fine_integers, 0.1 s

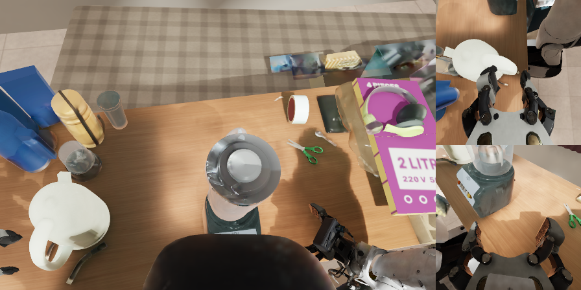R 308 -226 90, 55 76 -34, 82 -56 8, 120. L 222 394 223, 13 -74 -65, -99 -17 -1, 47. Camera 144 10 869, 45 -4 -89, -1 -100 4
30811,-22577,9031,-19491,-11058,-14356,12020,22212,39427,22282,18728,-15936,8684,4668

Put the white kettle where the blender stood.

30811,-22577,9031,-19492,-11059,-14354,12020,20879,40931,18396,18506,-16054,8398,4590
